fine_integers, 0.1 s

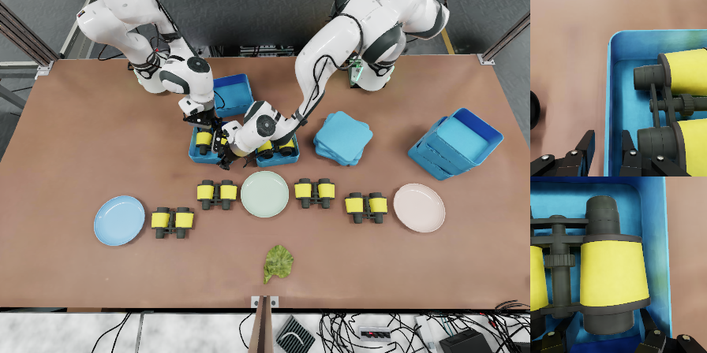R 275 -260 29, 11 -19 -98, -11 -98 18, 64. L 432 -185 46, -5 -58 -82, -100 9 0, 30. Camera 823 19 936, -33 -1 -94, 0 100 -1
27456,-25979,2864,29491,-1456,1740,6378,43225,-18502,4553,17754,-19412,5681,2974

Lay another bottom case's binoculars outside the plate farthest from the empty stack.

27346,-25897,3149,29489,-1434,1784,6399,43150,-18330,4771,17754,-19417,5659,2953
